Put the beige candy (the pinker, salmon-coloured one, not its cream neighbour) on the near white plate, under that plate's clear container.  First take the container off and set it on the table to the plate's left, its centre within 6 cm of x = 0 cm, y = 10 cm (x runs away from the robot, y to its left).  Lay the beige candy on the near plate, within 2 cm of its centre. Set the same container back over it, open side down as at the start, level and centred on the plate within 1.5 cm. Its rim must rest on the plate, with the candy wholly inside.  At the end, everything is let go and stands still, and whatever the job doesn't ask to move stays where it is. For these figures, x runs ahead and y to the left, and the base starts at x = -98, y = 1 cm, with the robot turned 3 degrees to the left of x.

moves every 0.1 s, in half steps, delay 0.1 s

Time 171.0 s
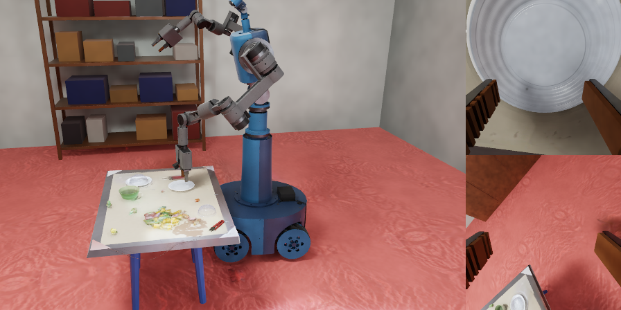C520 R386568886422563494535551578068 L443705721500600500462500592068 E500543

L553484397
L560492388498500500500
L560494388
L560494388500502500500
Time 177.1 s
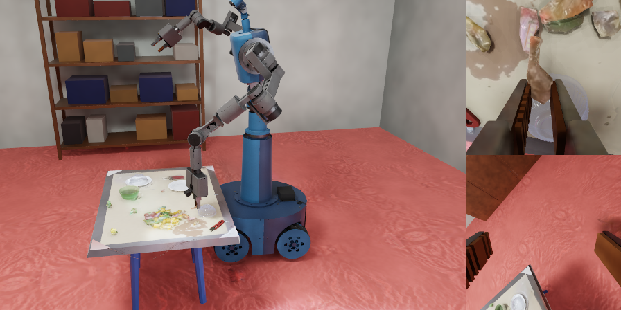C520 R385568885423563493535551579068 L462708654501600500454500589011 E500543

L465500615
L465500617502506500500
L463500617502506500500
L463500617
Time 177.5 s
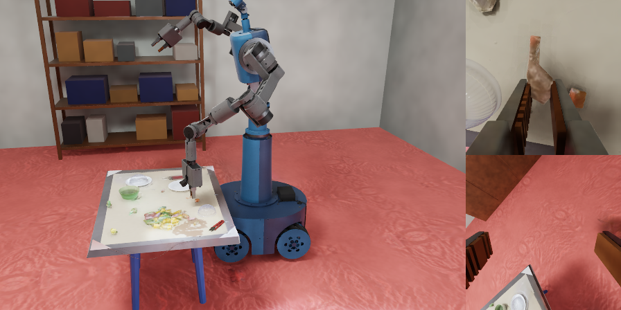C520 R385568885423563493535551579068 L454708679501600500456500590011 E500543

L465500617500504500500
L465500617
L465500621500504500500
L465498619
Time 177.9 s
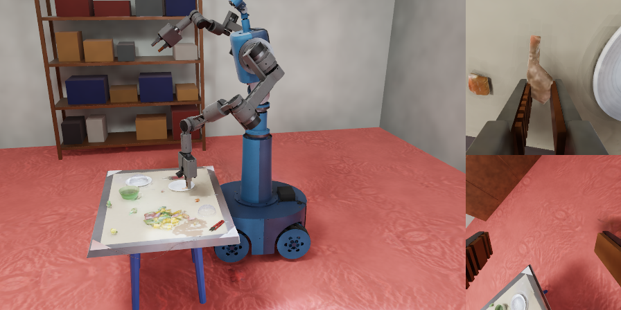C520 R385568885423563493535551579068 L447708704501600500457501590011 E500543

L465498615502504500500
L474512596
L480524570
L487534543
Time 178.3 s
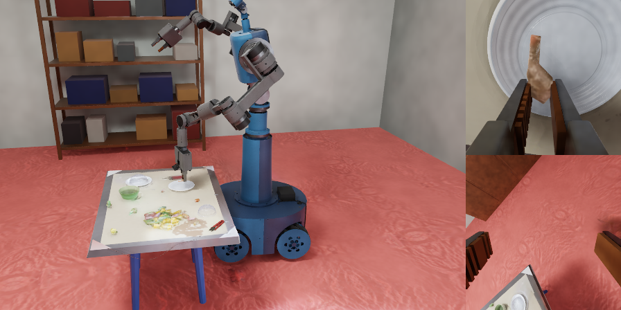C520 R385568885422563493535551579068 L440710723501600500459500591011 E500543

L496542520
L499532508
L500520502
L500510502500502500517
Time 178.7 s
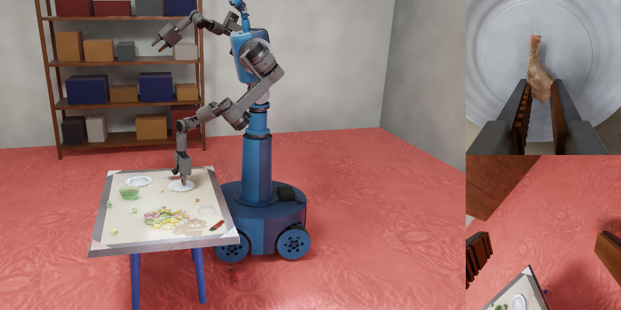C520 R385568885422563493535551579068 L440717725501600500459500591011 E500543

L500502502500502500517
hold
hold
hold
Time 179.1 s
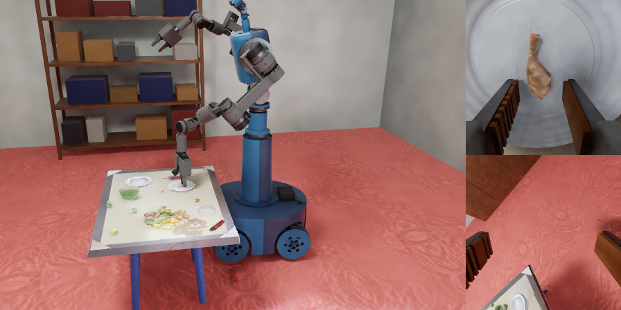C520 R385568885422563493535551579068 L440717726501600500459500591028 E500543

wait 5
L500472498
L502444498
L513438473498500502540
L523436452498500502540
L541462418500502500513
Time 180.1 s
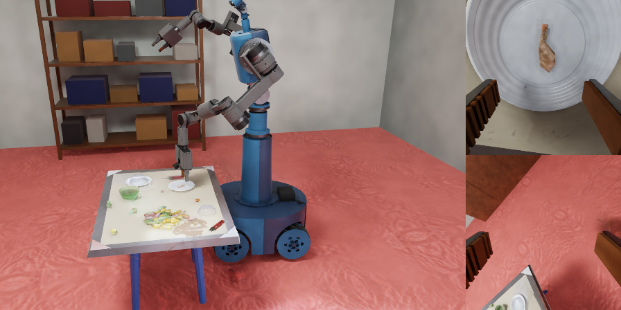C520 R386568886422563494535551578068 L443705722500600500460500592068 E500543

L555486397
L560492390
L560492388498502500500
L560492388
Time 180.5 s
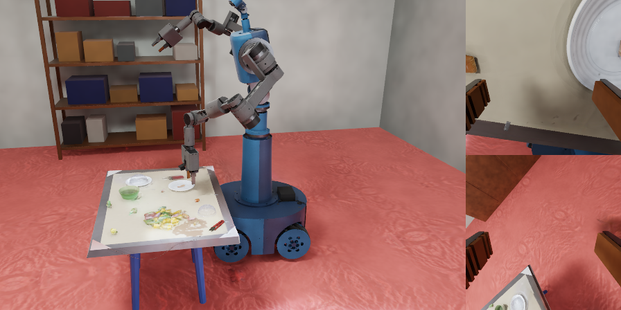C520 R386568886422563494535551578068 L456702696500600500463500593068 E500543

L560494386
L562494390500500500500
L562494390
L557494393500502500500
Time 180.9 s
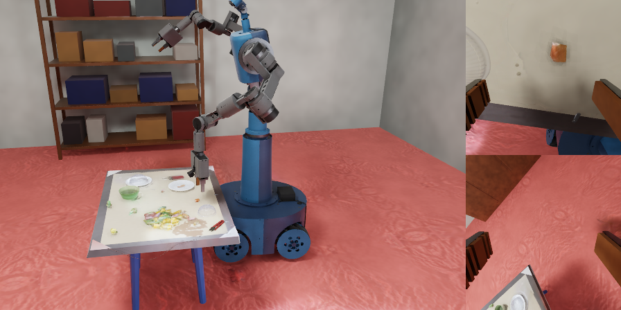C520 R386568886422563494535551578068 L467700675500600500464500593068 E500543

L555492397
L542494424
L527498451
L512498477
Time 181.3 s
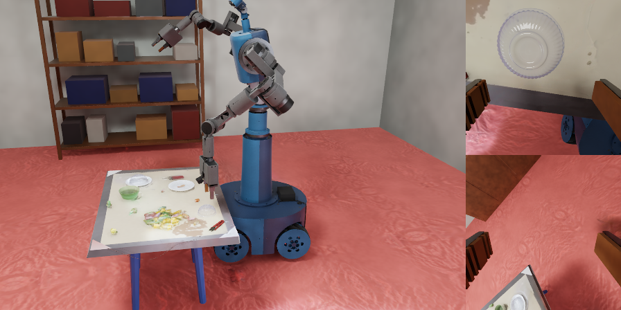C520 R385568885422563493535551579068 L476699659500600500465500594068 E500543

L504498496
L500500500
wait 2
L506524503
L510546503
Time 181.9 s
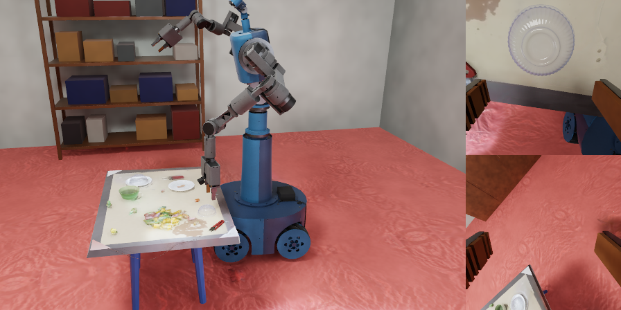C520 R385568885422563493535551579068 L478701659500600500464500593068 E500543

L512556505
L510560505
L504550504
L500540502
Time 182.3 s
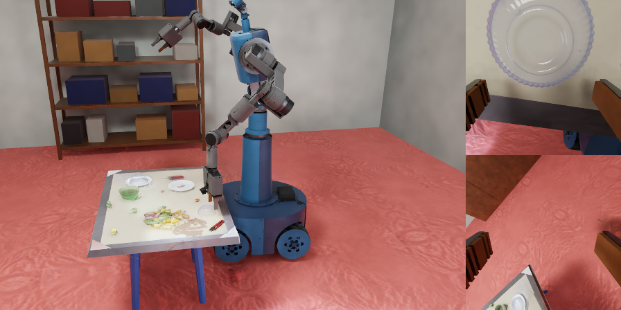C520 R385568885422563493535551579068 L479713659500600500464500593068 E500543

L494522499
L490508499
L488502497
L488500497
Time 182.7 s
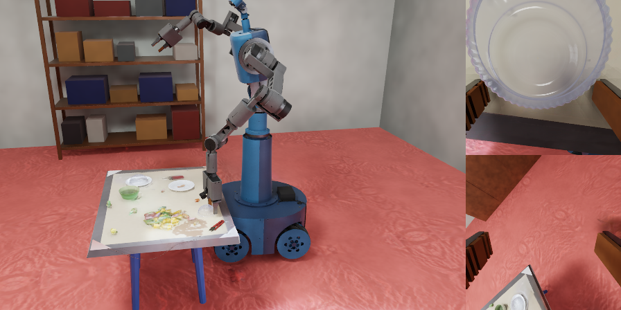C520 R385568885422563493535551579068 L478716659500600500464500593068 E500543

L494500497500500500494
L498500500500500500494
L500500500500500500489
L500500500500500500494
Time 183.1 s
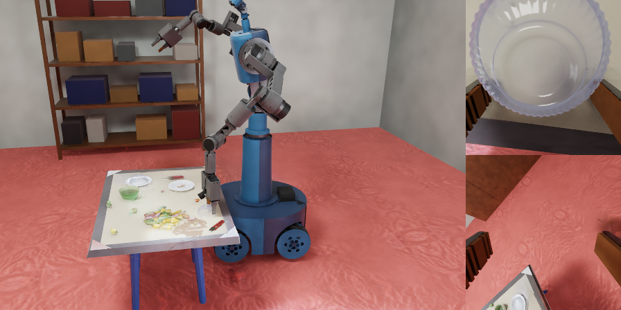C520 R385568885422563493535551579068 L477716658500600500465500593065 E500543

L500500500500500500491
L500500500500500500494
L500500500500500500494
L500500500500500500494
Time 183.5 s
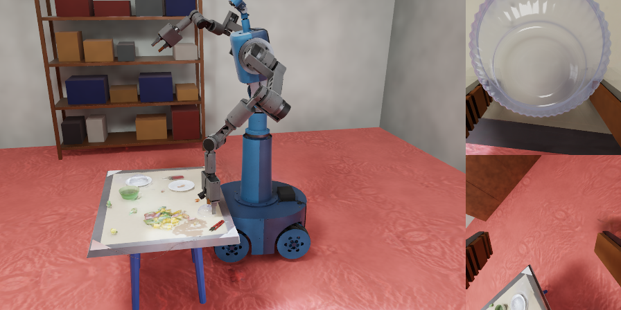C520 R385568885422563493535551579068 L477716658500600500465500593065 E500543

L498500500500500500504
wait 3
L498474504
L497450508
L485454527
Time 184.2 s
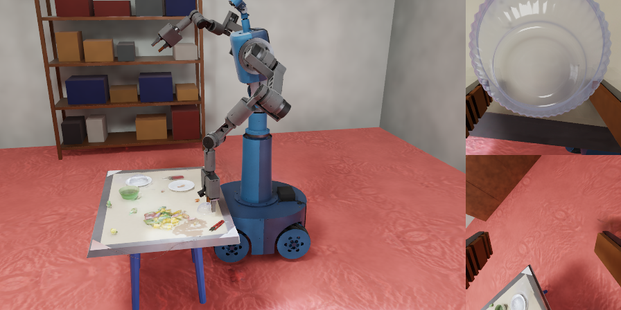C520 R385568885423563493535551579068 L477711660500600500465500594065 E500543

L475464546
L460482576
L447498599
L444500613
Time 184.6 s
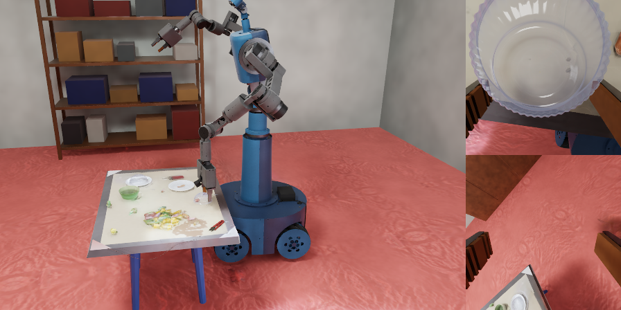C520 R385568885423563493535551579068 L469707675500600500463500593065 E500543

L441500614
L441500614
L441498614
L441500618
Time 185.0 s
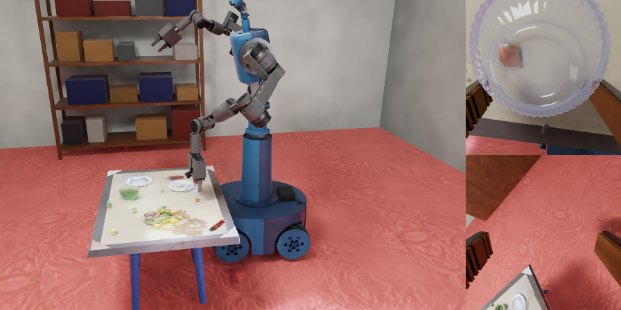C520 R385568885423563493535551579068 L457707699501600500464500593065 E500543

L441500618
L446504609
L453510596
L469518565
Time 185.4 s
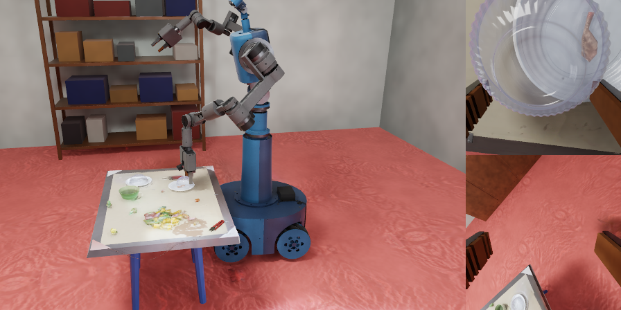C520 R385568885423563493535551579068 L444708721500600500464500593065 E500543

L484524538
L492516515
L498504504
hold
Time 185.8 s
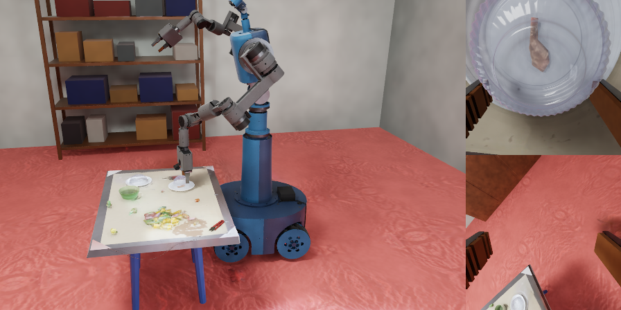C520 R385568886422563494535551579068 L442711726500600500465500594065 E500543

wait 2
L500512496
L501522494
L500522496
L500518500
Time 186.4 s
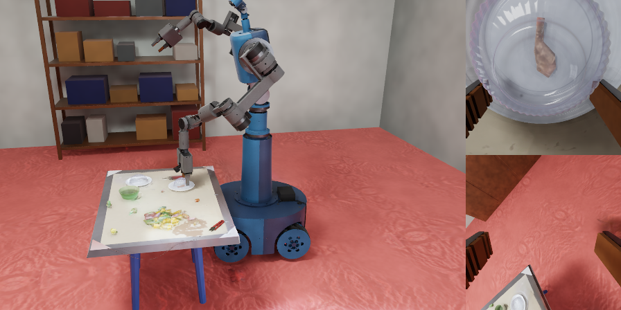C520 R385568886422563494535551579068 L442714725500600500464500593065 E500543

L500508502500500500514
hold
hold
hold
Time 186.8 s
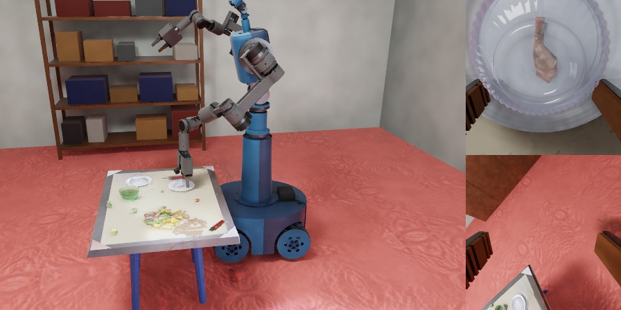C520 R385568886422563494535551579068 L442715725500600500464500593068 E500543

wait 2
L508498503
L514496505
L510478503
L506464501
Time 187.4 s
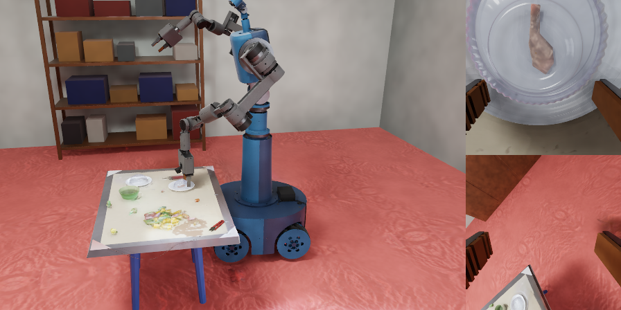C520 R385568886422563494535551579068 L445714727501600501465500594068 E500543

L502478498
L498494498
L498500500
hold
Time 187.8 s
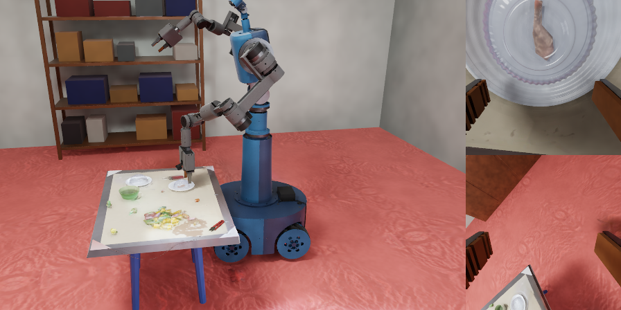C520 R385568886422563494535551579068 L444711726500600500465500594068 E500543

hold
hold
L498472500
L496446500
L490422495
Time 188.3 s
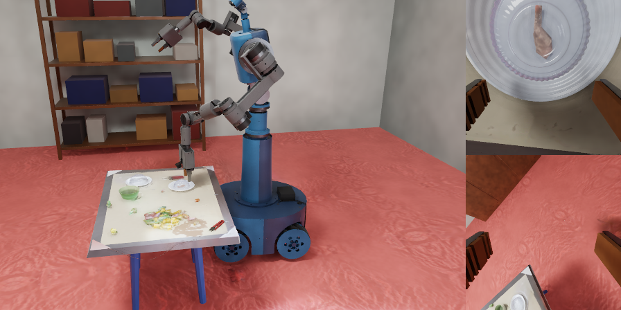C520 R385568886422563494535551579068 L444705726500600500465500594068 E500543

L489404493
L490424495
L494450497
L496476498
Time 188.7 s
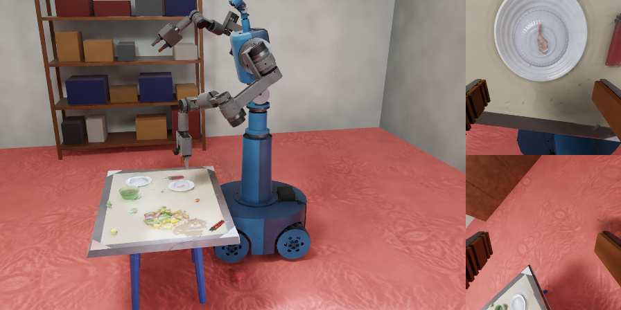C520 R385568886422563494535551579068 L442689726500600500465500594068 E500543

L498496498
hold
hold
hold
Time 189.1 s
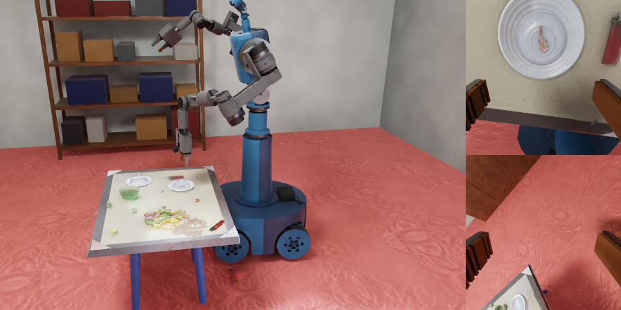C520 R385568886422563494535551579068 L442688725499600500465500594068 E500543

hold
hold
hold
hold
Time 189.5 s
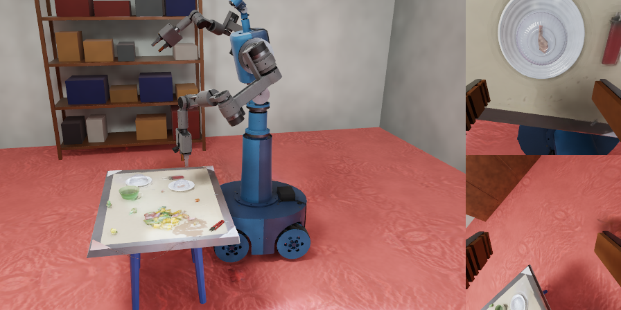C520 R385568886422563494535551579068 L442688725499600500465500594068 E500543

hold
hold
hold
hold
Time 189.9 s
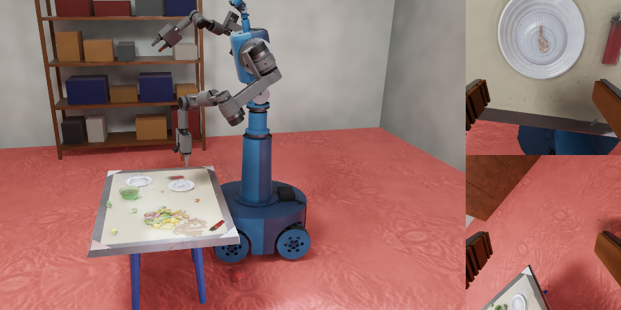C520 R385568886422563494535551579068 L442688725499600500465500594068 E500543

hold
hold
hold
hold
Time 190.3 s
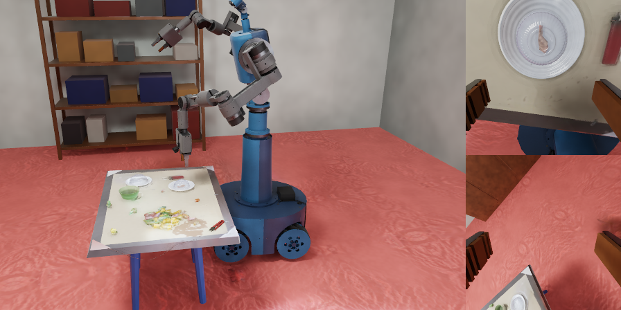C520 R385568886422563494535551579068 L442688725499600500465500594068 E500543

done
